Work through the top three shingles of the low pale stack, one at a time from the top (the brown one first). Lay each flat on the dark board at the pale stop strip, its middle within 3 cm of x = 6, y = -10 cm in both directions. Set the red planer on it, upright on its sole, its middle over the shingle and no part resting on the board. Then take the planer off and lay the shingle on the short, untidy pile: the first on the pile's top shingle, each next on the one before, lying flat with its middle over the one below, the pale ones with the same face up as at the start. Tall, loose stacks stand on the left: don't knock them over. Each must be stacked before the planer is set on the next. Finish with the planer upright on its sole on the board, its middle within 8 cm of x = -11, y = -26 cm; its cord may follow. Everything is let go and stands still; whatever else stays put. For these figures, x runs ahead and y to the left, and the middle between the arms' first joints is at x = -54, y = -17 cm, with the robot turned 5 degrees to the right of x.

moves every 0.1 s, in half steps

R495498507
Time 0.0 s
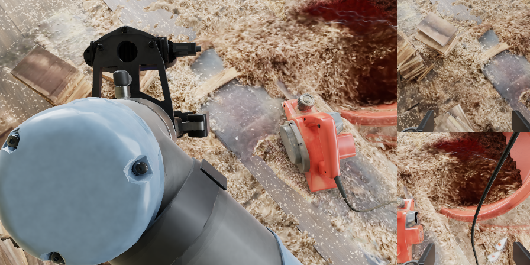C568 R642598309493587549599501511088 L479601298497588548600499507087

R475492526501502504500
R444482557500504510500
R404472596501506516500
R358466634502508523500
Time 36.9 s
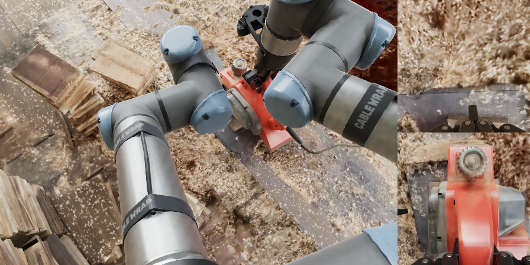C568 R534661346501600499586499551033 L504686335522597496450515585000

R474494517
R477496516502496502490
R479498514
R479500512
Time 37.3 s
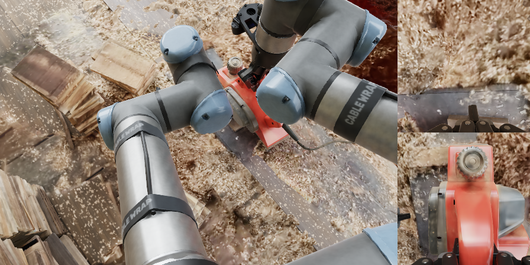C568 R532662348501600500585500553033 L504686335522597496450515585000

R479500512500496502490
R482500511
R482498511
R484498509
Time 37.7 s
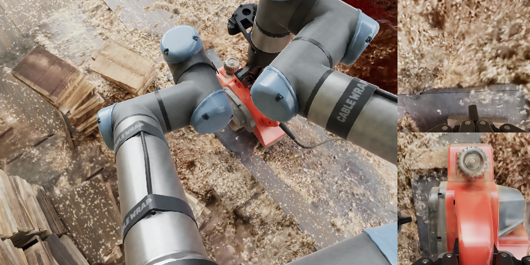C568 R530663349501600499584500554033 L504686335522597496450515585000

R486496510
R488494508
R491496506
R493496505
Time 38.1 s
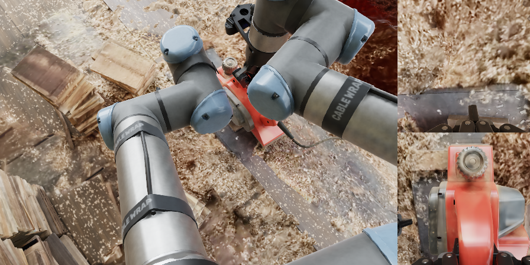C568 R529664350501600499584500554033 L504686335522597496450515585000

R493496505
R493496505
R493498503
R495498503
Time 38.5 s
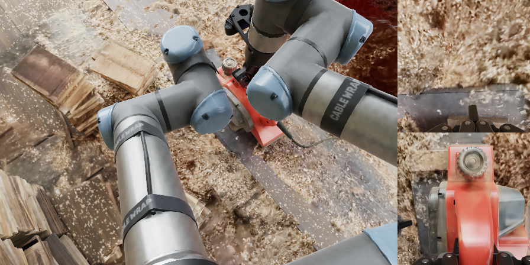C568 R529665350501600499584500554033 L504686335522597496450515585000

R495498503
R496500501
R495500503
R495498503
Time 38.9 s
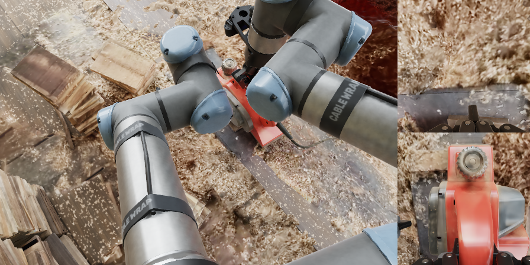C568 R529666350501600499584500554033 L504686335522597496450515585000

R495498503
R495498503
R496498501
R496496501
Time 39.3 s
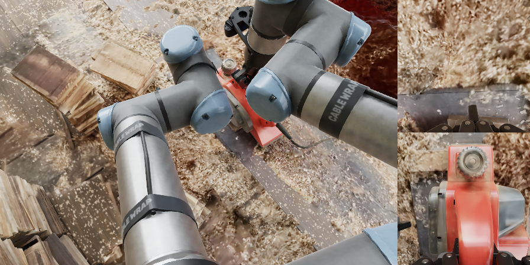C568 R529666350501600499584500554033 L504686335522597496450515585000

R496496501502498500518
R498496502502498500518
R498494502502500500518
R498494502502500500518
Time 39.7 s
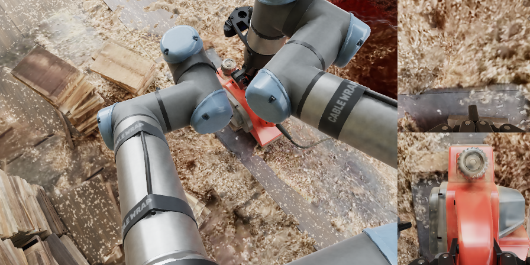C568 R528666350501600499584500555045 L504686335522597496450515585000

R500494502502500500511
R500496500
hold
hold
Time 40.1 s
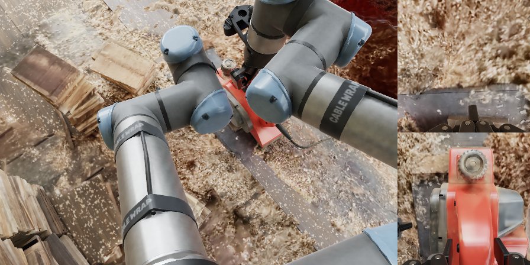C568 R528665350500600500584499555050 L504686335522597496450515585000

hold
hold
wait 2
R500500500498500500460
R500500500500500500460
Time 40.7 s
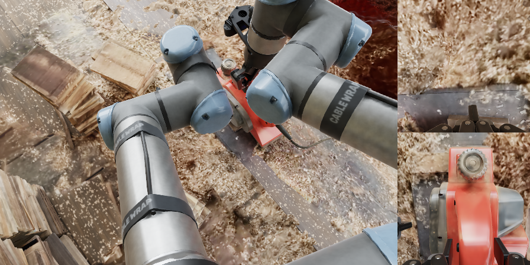C568 R528665350501600500584499555050 L504686335522597496450515585000

R500500500500500500460
hold
R500500502500500500467
R500500502500500500468
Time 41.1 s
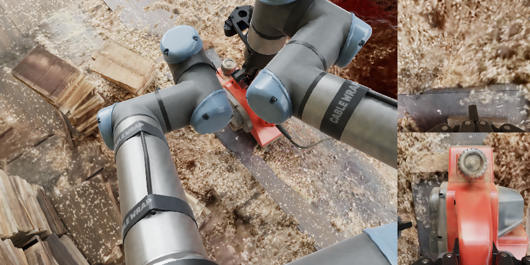C568 R528665350501600500584499555033 L504686335522597496450515585000

R500494502500500500468
R500490502500500500468
R505480497
R507470493500502502490
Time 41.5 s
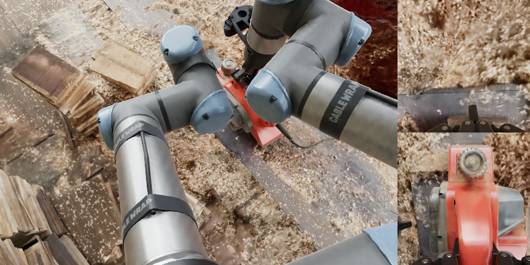C568 R528665350501600500584499555033 L504686335522597496450515585000

R512460492
R512456492
R519460487502504502490
R524468480502506502490
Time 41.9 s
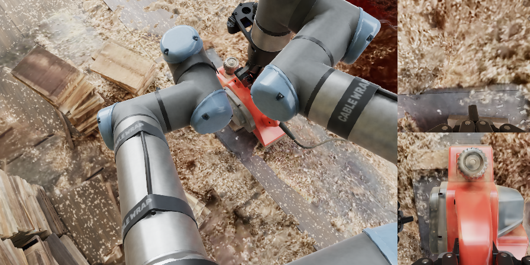C568 R530662349501600499584500554033 L504686335522597496450515585000

R531476475502508500490
R536480472502508500490
R528482479502506500490
R528484479502506502490
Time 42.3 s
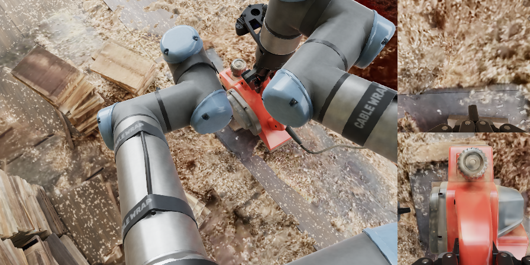C568 R534660346501600499586499552033 L504686335522597496450515585000

R529486477502506502490
R533486476502508502490
R536488472502508502490
R528488479502506502490
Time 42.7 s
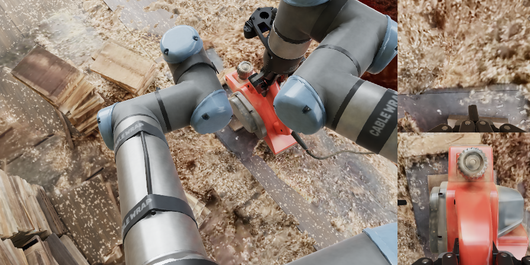C568 R537660343501600499587499550033 L504686335522597496450515585000

R529488477502506502490
R531490477502506502490
R534490474502508502490
R536490472502508502490
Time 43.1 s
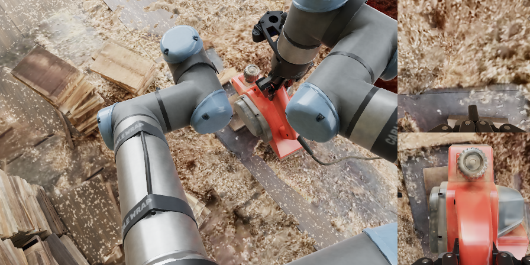C568 R542659340501600499588500547033 L504686335522597496450515585000

R528490479502506502490
R528490479502506502490
R531490477502506502490
R533490476502506500490
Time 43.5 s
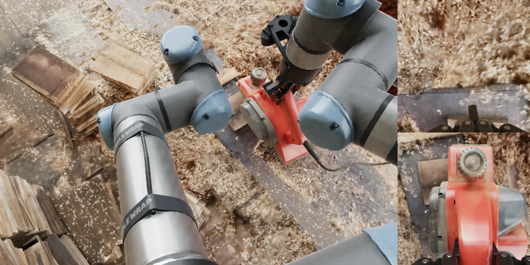C568 R545659337501600499589500545033 L504686335522597496450515585000

R536490472502508500490
R528492479502506500490
R529492477502506502490
R531492477502506502490
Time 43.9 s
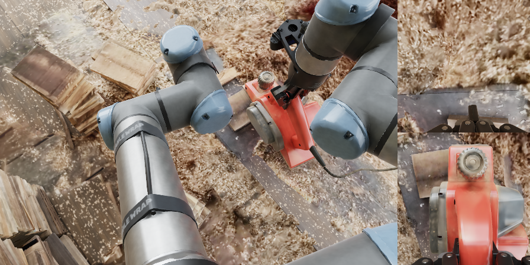C568 R549659334501600499591499542033 L504686335522597496450515585000

R534492474502508502490
R536492472502508502490
R528492479502506502490
R529492477502506502490
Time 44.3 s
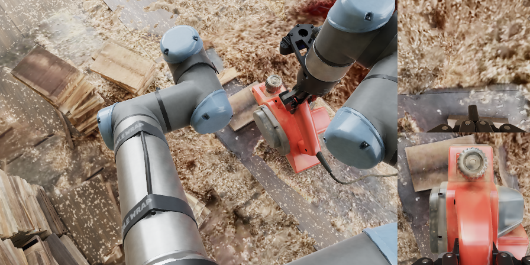C568 R553659331501600499592499540033 L504686335522597496450515585000

R531494477502506502490
R533494476502508502490
R536494472500508500490
R528494479500506500490
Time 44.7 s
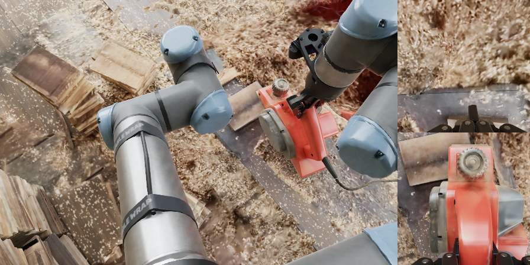C568 R557659328501600499593500537033 L504686335522597496450515585000

R529494477500506500490
R531494475502506500490
R534494474502508502490
R536496472502508502490
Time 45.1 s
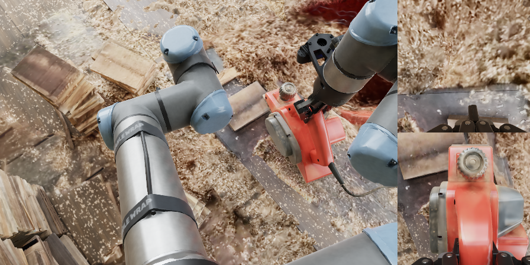C568 R560659325501600499594499535033 L504686335522597496450515585000

R528494479502506502490
R530496479502506502490
R531496477502506502490
R533496476502508502490
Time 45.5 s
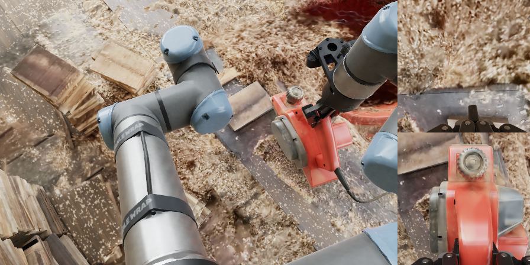C568 R565659322501600499595500533033 L504686335522597496450515585000

R536498472502508502490
R528498479502506500490
R529498477502506500490
R529500477502506500490
